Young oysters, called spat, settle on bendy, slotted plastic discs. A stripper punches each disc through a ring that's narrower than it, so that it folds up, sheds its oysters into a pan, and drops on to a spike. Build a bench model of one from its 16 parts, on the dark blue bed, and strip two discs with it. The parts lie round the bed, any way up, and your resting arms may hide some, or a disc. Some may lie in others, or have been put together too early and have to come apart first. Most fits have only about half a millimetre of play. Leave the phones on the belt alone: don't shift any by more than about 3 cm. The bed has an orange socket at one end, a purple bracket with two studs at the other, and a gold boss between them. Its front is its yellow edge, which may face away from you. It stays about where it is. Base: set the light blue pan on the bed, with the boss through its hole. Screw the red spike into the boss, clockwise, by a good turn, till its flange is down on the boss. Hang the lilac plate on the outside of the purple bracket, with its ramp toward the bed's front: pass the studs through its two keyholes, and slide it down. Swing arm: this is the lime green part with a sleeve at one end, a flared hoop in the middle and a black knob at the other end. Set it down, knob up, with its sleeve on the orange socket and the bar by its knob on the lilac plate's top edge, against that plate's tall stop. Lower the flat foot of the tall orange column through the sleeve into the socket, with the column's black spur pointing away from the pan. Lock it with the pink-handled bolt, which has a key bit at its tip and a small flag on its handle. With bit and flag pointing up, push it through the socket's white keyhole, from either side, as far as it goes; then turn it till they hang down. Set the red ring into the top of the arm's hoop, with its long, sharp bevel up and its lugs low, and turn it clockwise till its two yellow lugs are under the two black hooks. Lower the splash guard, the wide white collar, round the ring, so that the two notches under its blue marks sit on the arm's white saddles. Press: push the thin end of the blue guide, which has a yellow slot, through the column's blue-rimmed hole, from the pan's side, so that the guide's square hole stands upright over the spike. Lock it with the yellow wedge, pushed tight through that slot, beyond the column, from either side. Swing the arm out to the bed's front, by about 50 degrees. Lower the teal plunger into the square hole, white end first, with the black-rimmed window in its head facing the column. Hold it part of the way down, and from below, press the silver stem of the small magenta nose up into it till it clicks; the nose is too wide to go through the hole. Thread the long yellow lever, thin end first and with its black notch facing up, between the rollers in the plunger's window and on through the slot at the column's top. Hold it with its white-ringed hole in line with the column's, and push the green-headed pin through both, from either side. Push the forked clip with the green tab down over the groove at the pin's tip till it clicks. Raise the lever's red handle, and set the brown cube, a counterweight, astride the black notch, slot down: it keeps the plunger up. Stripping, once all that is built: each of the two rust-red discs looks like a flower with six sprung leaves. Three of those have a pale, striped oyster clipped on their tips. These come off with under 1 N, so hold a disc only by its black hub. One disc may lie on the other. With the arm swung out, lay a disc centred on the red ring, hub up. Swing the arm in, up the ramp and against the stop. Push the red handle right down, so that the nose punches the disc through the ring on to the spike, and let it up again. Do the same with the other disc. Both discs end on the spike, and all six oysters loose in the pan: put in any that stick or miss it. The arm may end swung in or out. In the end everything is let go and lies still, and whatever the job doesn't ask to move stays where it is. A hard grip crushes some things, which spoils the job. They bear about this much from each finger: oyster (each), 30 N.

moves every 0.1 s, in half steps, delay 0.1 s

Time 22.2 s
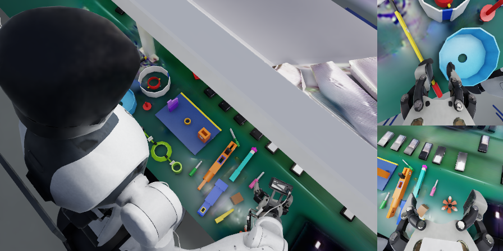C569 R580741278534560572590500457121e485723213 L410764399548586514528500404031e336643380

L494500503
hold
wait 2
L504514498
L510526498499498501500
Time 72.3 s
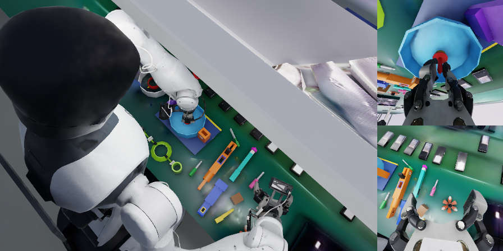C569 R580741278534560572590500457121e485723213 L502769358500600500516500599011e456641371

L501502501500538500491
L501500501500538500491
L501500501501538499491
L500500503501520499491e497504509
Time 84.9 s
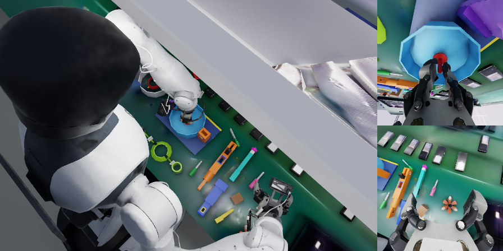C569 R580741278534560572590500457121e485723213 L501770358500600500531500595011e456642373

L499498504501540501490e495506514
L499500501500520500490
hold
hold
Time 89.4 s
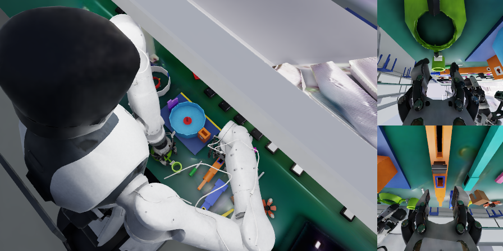C569 R535770308491599488578500437056e544690239 L482770312526592472573500568048e457644371

R506498500 L497500494
L497500494
L497500494
L497500494
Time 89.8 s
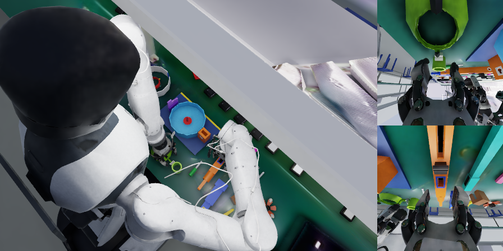C569 R535770308491599488578499437056e545688240 L482770311526592472573500568048e457644371

L498500496
hold
hold
hold
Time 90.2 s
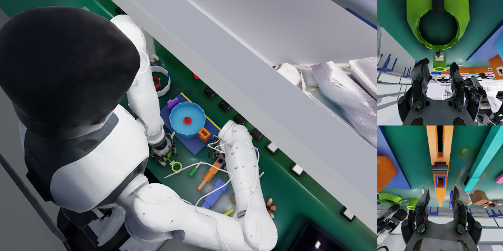C569 R535770308491599488578499437056e545688240 L482770311526592471574500568048e457645371

L503512494
L505526489
L503520494
L504516498
L507518498
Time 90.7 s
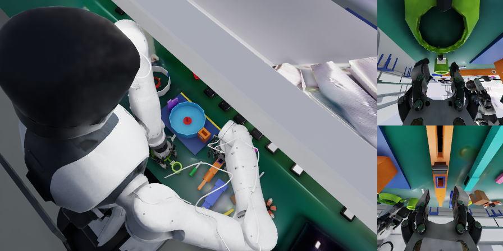C569 R535770308491599488578499437056e545688240 L482773309525592471574501567048e459648370

L506516497
L504514498
L506512500
L506512500e500518506
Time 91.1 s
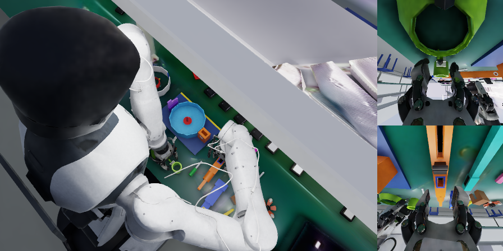C569 R535770308491599488578499437056e545688240 L483776308525592471574501567048e459651369

L504508501e497514509
L504508501
L504508501
L504510501
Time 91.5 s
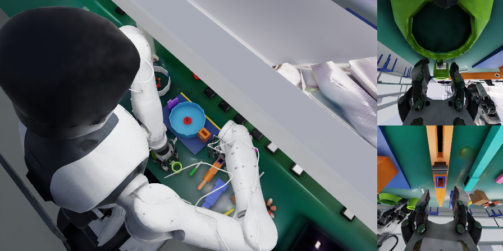C569 R535770308491599488578499437056e545688240 L484778308525592471574501567048e459653369

L504510501
L503506503
L501504501
hold
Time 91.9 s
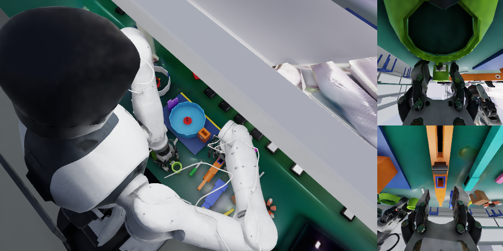C569 R535770308491599488578499437056e545688240 L484779307525592471574501568048e460654369

hold
L502500504
L502500504
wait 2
L501500501500498500460
L501500501500498500460
L500500500500500500465
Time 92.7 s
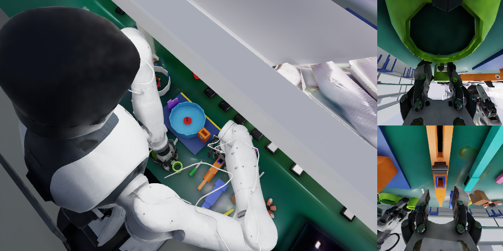C569 R535770308491599488578499437056e545688240 L484779308526592471573501568028e460654369

L499500501500500500473
L499500501500500500473
L500500500500500500473
L499488499
L499478499
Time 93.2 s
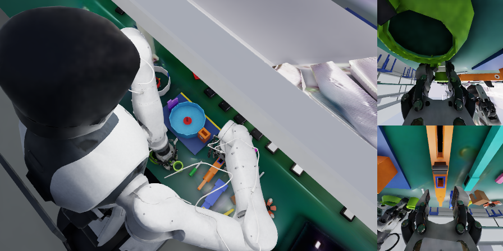C569 R535770308491599488578499437056e545688240 L484779308526592471573501568028e459653369

L501458499
L503446500
L506462500
L504486498
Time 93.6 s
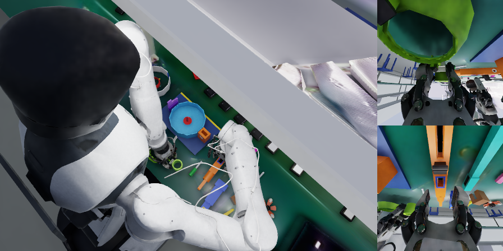C569 R535770308491599488578499437056e545688240 L484771308526592472573500568028e458648371

hold
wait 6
L525470520
L549440541
L571428556
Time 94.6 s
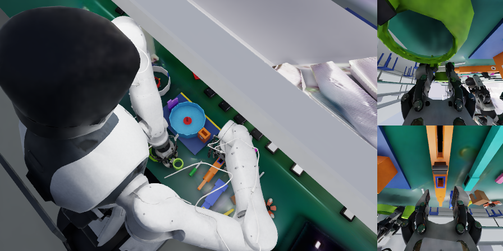C569 R535770308491599488578499437056e545688240 L488765311524592471574502567028e456642372

L573430557501500496490
L576434560503502494490e474438498
L577436564503502494490e478442491
L567450563504500496490
